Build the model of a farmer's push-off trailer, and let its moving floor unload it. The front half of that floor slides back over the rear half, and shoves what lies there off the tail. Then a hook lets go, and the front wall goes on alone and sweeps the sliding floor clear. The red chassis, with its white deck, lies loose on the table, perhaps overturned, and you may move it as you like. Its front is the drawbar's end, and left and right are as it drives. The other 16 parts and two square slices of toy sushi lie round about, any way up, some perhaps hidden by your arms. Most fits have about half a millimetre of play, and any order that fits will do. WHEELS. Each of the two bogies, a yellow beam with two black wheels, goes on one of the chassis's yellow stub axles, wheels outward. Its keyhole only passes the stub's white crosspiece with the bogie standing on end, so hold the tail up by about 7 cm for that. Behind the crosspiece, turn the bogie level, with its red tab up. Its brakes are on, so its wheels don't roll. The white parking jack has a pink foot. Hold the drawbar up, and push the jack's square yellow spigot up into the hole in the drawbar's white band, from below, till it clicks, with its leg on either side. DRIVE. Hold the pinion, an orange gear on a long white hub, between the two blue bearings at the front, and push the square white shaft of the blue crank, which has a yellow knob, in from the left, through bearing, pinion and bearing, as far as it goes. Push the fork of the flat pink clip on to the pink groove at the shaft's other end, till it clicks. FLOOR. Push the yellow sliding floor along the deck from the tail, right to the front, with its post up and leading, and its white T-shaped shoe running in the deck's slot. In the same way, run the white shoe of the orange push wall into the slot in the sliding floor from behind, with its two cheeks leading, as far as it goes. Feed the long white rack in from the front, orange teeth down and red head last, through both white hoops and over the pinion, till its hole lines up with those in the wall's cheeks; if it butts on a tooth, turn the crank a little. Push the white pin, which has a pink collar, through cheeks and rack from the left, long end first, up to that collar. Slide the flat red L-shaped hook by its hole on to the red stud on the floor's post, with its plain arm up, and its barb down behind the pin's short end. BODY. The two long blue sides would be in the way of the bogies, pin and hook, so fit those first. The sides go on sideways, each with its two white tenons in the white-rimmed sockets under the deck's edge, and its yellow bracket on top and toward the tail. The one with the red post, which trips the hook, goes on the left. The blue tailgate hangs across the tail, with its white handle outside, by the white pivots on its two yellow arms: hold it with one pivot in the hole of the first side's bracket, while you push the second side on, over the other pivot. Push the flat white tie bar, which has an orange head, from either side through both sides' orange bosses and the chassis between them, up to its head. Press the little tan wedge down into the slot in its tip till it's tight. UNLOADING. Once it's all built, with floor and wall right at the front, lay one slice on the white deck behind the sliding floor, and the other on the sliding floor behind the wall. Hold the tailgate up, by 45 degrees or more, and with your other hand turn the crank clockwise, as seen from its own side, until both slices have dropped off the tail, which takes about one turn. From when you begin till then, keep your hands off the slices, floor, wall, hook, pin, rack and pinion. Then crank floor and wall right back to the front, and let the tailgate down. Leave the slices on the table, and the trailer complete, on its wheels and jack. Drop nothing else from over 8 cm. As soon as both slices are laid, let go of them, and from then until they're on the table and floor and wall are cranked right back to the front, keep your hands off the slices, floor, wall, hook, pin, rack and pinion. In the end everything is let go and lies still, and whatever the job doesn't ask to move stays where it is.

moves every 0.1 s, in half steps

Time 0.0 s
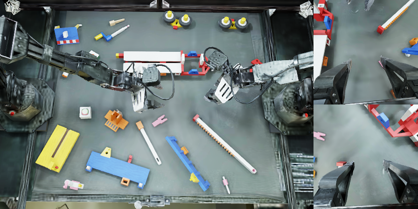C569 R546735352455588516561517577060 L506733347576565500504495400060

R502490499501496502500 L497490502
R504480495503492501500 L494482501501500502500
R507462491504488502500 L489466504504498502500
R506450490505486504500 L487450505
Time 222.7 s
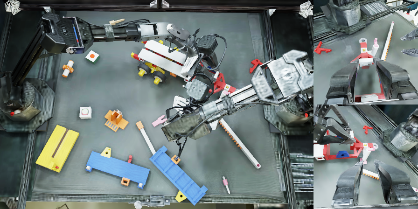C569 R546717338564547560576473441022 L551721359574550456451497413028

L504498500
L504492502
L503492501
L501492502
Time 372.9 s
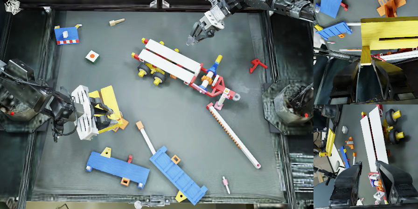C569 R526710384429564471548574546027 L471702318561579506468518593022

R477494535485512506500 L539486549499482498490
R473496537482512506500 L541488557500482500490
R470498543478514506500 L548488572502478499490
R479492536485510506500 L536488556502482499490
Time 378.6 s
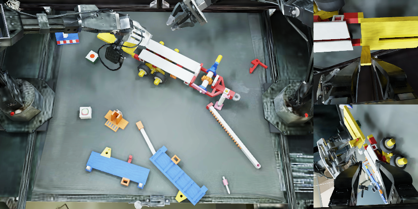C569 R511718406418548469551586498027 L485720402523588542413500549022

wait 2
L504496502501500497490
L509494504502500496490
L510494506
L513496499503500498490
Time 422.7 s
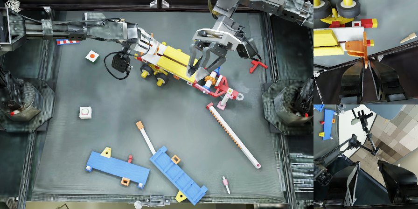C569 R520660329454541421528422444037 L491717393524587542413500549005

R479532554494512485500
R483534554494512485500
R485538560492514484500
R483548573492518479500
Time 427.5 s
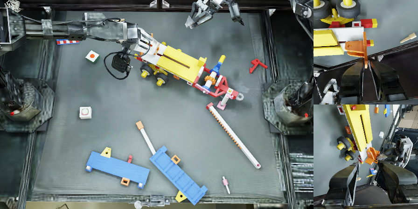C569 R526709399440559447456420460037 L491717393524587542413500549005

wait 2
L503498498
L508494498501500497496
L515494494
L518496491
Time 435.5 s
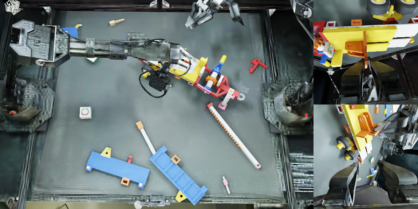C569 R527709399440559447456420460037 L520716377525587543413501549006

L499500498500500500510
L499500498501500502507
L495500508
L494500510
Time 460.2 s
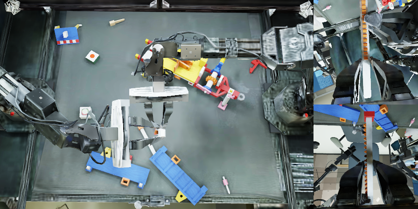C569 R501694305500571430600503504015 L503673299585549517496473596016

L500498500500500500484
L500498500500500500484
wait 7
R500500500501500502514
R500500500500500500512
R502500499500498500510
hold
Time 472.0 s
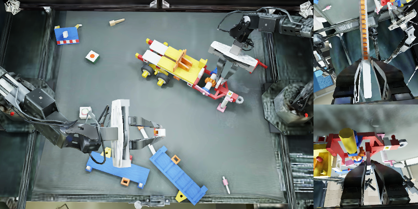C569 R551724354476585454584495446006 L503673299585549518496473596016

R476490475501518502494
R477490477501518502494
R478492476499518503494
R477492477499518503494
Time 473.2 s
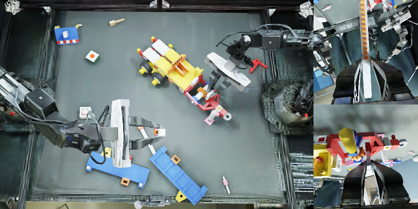C569 R543724344466586462569495428006 L503673299585549518496473596016

R489498493502508503494
R487498494503508505494
R486500492503510505494
R491500493502506503494
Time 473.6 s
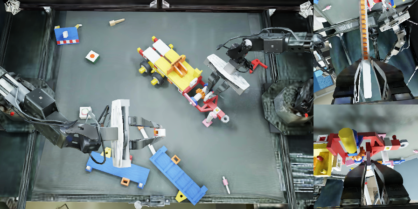C569 R542724342462585465566498425006 L503673299585549518496473596016

R495500496
hold
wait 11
R497500499500502500514
R497500499500502500510
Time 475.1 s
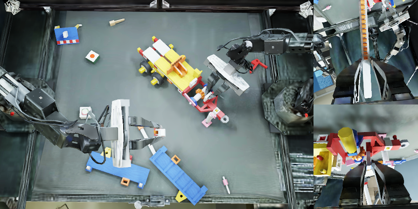C569 R541724342461585465566499425012 L503673299585549518496473596016

R500502500499502498507
hold
hold
hold
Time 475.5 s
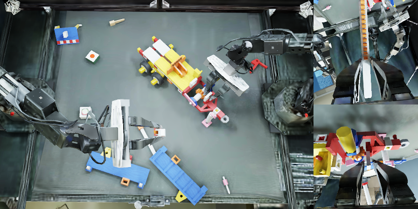C569 R541724342462586465565498424016 L503673299585549518496473596016

hold
hold
hold
R498496504
hold
hold
R497498502
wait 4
R498496501
hold
hold
R502490503 L502500503484502500490
R507482508 L505504504469504500490
R514468512 L506502510458502500490
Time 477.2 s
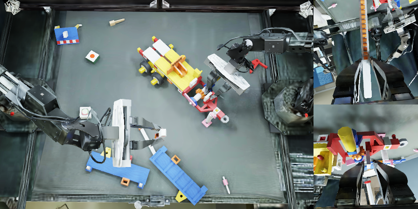C569 R542723343462586465565497424016 L504674298586551510498483599016

R518458515 L506502515453500500490
R512462535510504506516 L507500512453500500490
R502468555522510510516 L506500510452500498490
R494478571532514514509 L507500512452500498490
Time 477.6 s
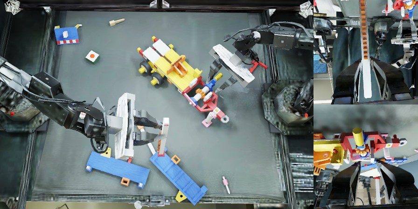C569 R544717349459587473562505422031 L506674299586551496499510599016

R488482582535516516500 L506498515451500496490
R490490557525512511500 L504498514467498499490
R493490558525512511500 L504496514468496498490
R492486568532514514500 L505496513461496498490
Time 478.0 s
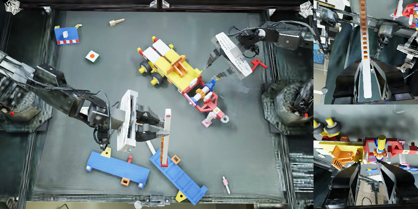C569 R541715361451587491555523419031 L507674300587548486499530595016

R495488554525512511500 L505496513468496498490
R498488555527510510500 L507494519467494496490
R500486563530512512500 L507492519462494495490
R501490553524510509500 L506492518469494495490
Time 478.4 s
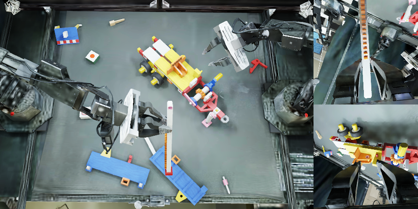C569 R540711372444582510546540421031 L509674303588542480497547588016

R502486555525508511500 L506492526467492496490
R502480562532510514500 L509492530462490495490
R504484549525508511500 L506488526469492495490
R501478548528506511500 L508492533468490493490
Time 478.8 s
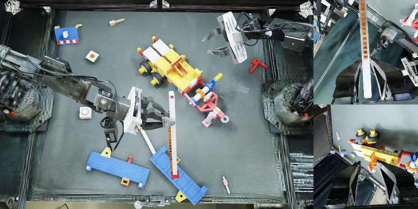C569 R539708381440576524538554425031 L511674306590537477495560580016

R500470558533508513500 L511492538463488492490
R500458566541508518500 L514492555459488494490
R501474541528502511500 L510494543473492498490
R503490517514498503500 L503496524486494499490
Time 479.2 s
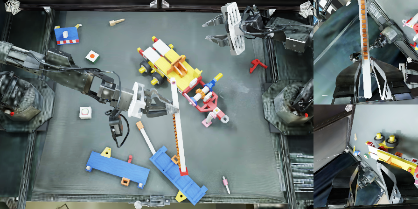C569 R538702391435564540529570435031 L513672313593529477493575566016

R505502501 L497498507491498501490
R503504498 L497500502494498501490
R504506500 L497498502494500501490
R505506497 L497498499494500501490
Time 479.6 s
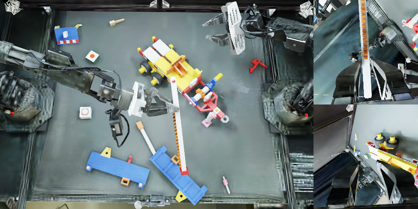C569 R538702391434564540530571436031 L513672314593529477493575565016

R503502498
hold
hold
hold
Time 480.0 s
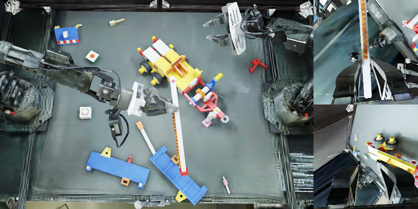C569 R539702391435564540530571437031 L513672314593529477492577564016

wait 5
R500496512507502503500 L503510510491498501490
R497492523513502506500 L506518515481498500490
R496486537522502510500 L513526534469492500490
R495482547530502512500 L518536550462486499490
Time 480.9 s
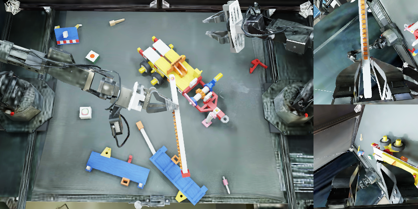C569 R538700395432556547526578444031 L513673316594524475493584553016

R491476547534498514500 L520540565460480499490
R488474542537494515500 L521538574460478496490
R486474532534490514500 L516536581464474494490
R490486515522488510500 L512530558477482497490
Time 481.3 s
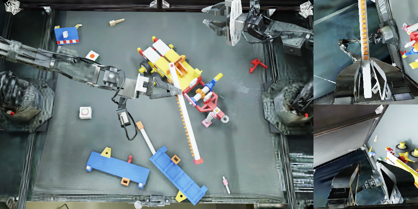C569 R536694401426539555518590460031 L516677328597515482491595531016

R487486505526482508500 L511528561479480496490
R489494502521486504500 L508524542485486498490
R487492494519484508500 L506526561484480496490
R484488484518480510500 L503528575483476494490
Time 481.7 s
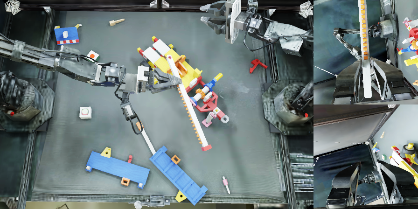C569 R534691401419528551516595474031 L516679336599510491492598519016

R486492485515482510500 L504526572485476495490
R488494479513480511500 L499528577485474495490
R488498472513476511500 L496530579484472496490
R488498472511476510500 L494530576486474497490
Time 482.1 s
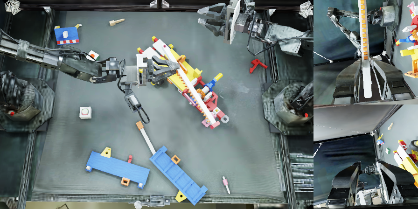C569 R531689396411517542512598485031 L516682348600505505495600508016

R489500467508476509500 L489528579488472496490
R491502461507474508500 L486534583489470497490
R493504460507474508500 L484532582489470497490
R496508458502474508500 L479534582492470498490
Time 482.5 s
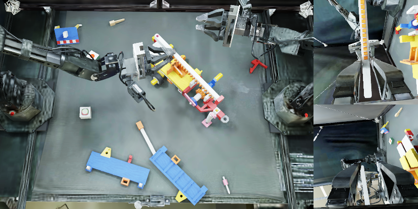C569 R529689389404510527508599492031 L513684361598502522498600500016

R499506452500472507500 L475534580492470498490
R500508453500474507500 L476532577495472499490
R501510455499474505500 L477532567496476500490
R500512461498478504500 L478528557497478502490
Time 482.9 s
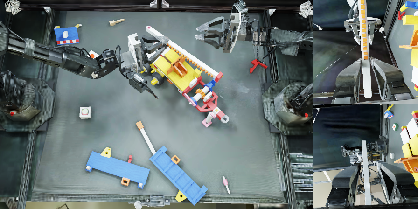C569 R529689380401506510505600494031 L508687373593501537501600495016

R499508468498482504500 L482526544498482501490
R498508473497486502500 L485526537498486501490
R500508484497490499500 L489522525499492503490
R494506494 L491518524499492503490
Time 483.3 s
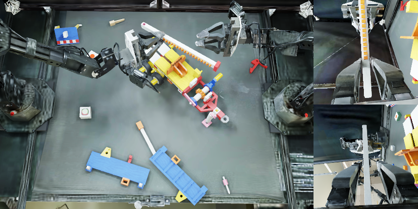C569 R529690375400504502504600494031 L506689378590500543503600494016

R488504500 L493518520499492503490
R486504504 L492518519499492503490
R481500504 L492520519500494504490
R480496505 L492520519502494503490
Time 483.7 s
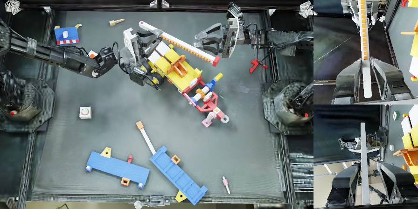C569 R528691375400506501506600492031 L505690381589500546504600492016

R479494503 L493518520502494503490
R483494503 L495520515500494504490
R489494504 L497516511
R491494505 L500518507
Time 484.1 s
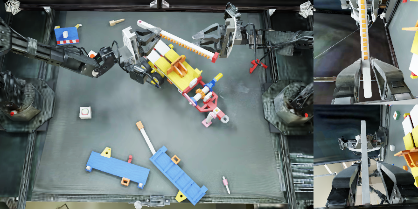C569 R526691375400506501506600492031 L504690383587500549504600491016

R493494504 L500516504503500505490
R493494504 L500514504
R494494506 L500514504
R495496503 L502510503
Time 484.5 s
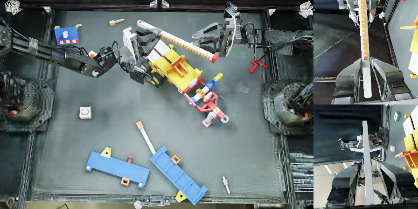C569 R526691375400505502505600493031 L504691383587501549503600492016

R496498500 L500506500
R498496501
hold
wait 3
R496502498499500503500
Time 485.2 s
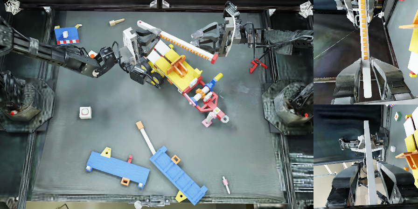C569 R525690375400505502505600493031 L504692383587502549502600493016

R489502497498498504500
R488506496
R486504497
R487502498499498503500
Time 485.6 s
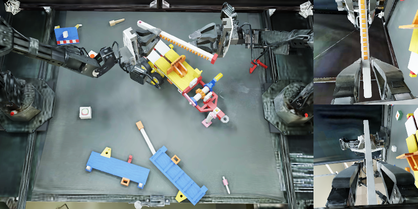C569 R523691375400504501503600492031 L504692383587502549502600493016

R487504498
R487504498
R486502499
R487500498
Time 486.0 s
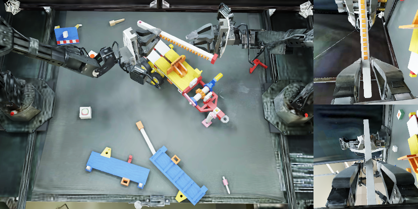C569 R521691375400503500503600492031 L504692383587502549502600493016

R487500498
R486500499
R488502500
R487502501
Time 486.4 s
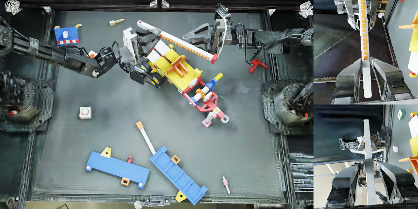C569 R519691375400503500503600492031 L504692383587502549502600493016

R486502499
R487502498
R493500500
hold
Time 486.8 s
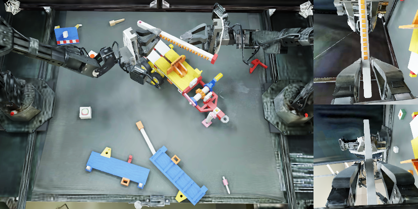C569 R517691375400503500503600492031 L504692383587502549502600493016

hold
hold
hold
R500502500500500500468
R499504498500500500468
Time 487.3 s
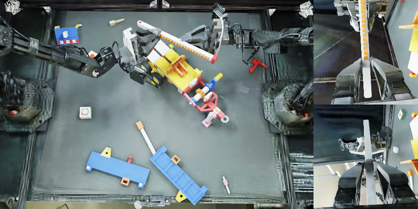C569 R517692375400503500503600492016 L504692383587501549502600493016

R500500500500500500482
R500498500501500502487
R500498500501500502487
R501498497501500502487
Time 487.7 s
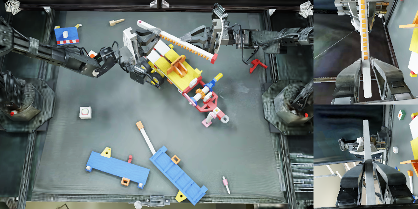C569 R517692375400503500503600492014 L503692384587501549502600493016

hold
hold
hold
hold
hold
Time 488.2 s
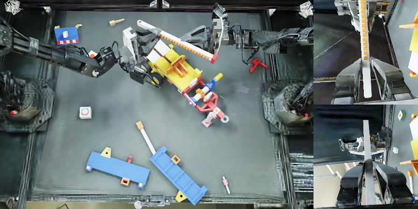C569 R517692375400503501503600492014 L503692384587501549502600493016

L502502499500500500514
L502502499500500500512
L501500497500500500510
hold
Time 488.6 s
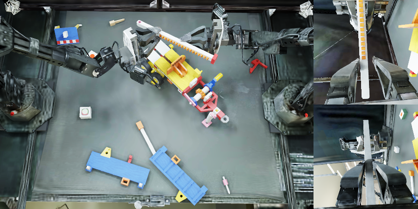C569 R517691375400502500502600492014 L503692384587502550502600493027

R502504503
R502504503
hold
R500502504 L502496499
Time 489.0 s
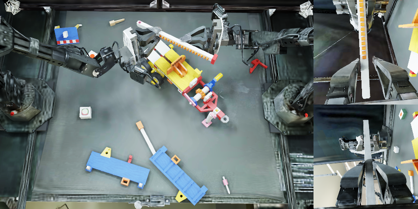C569 R517691374400502500502600492014 L503692384587502550502600493027

hold
hold
hold
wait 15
R500488500
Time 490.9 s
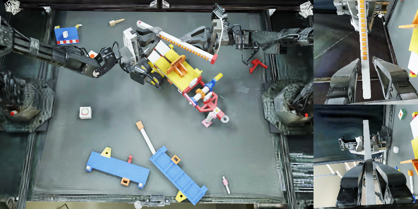C569 R517692374400503500503600492014 L504692383587501550502600493027

R501478502503498501490
R501460502509496504490
R500446504513496506490
R500426504517496509490
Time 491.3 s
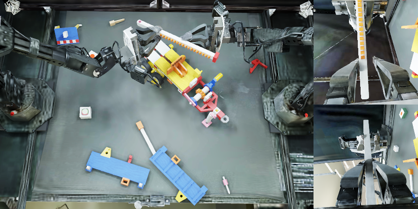C569 R517689374400504498504600494014 L504690383587499550504600494028

R499406503521496511490 L498506501
R501386502526496512490 L497514499
R503372498527498514490 L497524499497500507500
R504380500525500515490 L496532498496502509500
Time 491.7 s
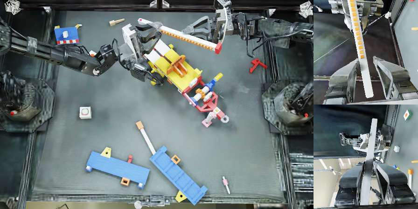C569 R517680374400507496506600503017 L504686383587495549508600495030

R508372498526502517484 L496540498496502512500
R511360498527504519483 L496546500496500512500
R515346498531504521482 L496552500494500513500
R519340496532506523480 L493556504492498514500
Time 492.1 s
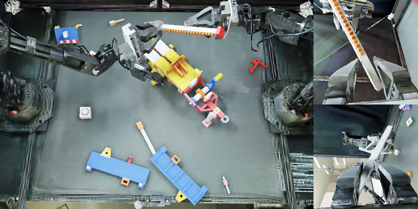C569 R519666374400505498505599516014 L505686383587495549508600495030

R523332491530508524478 L491562505491498517507
R521384492523510512495 L493528504498498508500
R511434498516508504500 L495506503
R500500500500500500500 L500500500500500500500
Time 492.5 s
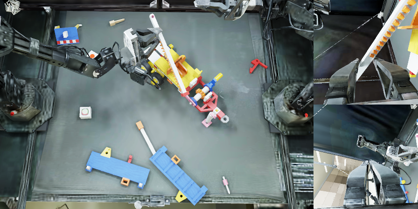C569 R522647373400497503498596528000 L504693383587502549502600493029

R500500500500500500500 L500500500
hold
hold
R498502504
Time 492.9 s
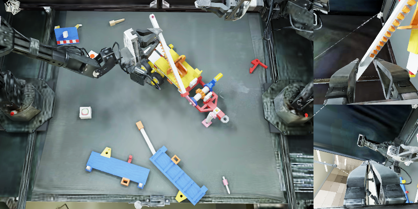C569 R523647373400496502497596529000 L504693383587503549501600493029

R498500504 L499498503
R498500504
R497502502
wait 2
L500496500499500498507
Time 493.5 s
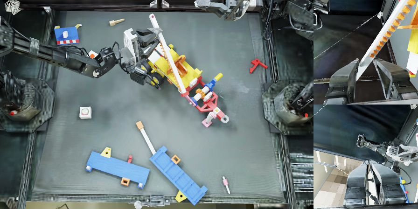C569 R523647373400497503498596528000 L504693383587503549501600493029

hold
hold
hold
hold
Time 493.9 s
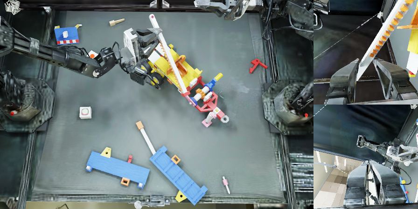C569 R522647374400497503498596528000 L504693383587503549501600493028

L500498500500500500490
hold
hold
hold
